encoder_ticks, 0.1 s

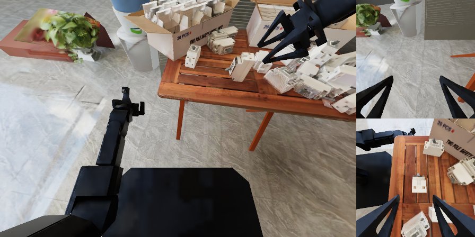R joints -98 59 96 -94 -95 46 55, 534 -209 103, 9 58 -81, 99 -16 0, 71. L joints 6 -8 0 86 1 -1 -35, 609 261 -228, 84 6 -55, -1 -99 -12, 99. Torso joints 280. Base. Camera 218 25 286, 50 -1 -86, 0 -100 1
932,2724,3140,977,968,2573,2676,71,2118,1956,2044,3025,2061,2037,1646,99,280,0,0,2048

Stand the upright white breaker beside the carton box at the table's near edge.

932,2719,3140,983,968,2573,2676,72,2118,1956,2044,3025,2061,2037,1646,99,280,0,0,2048
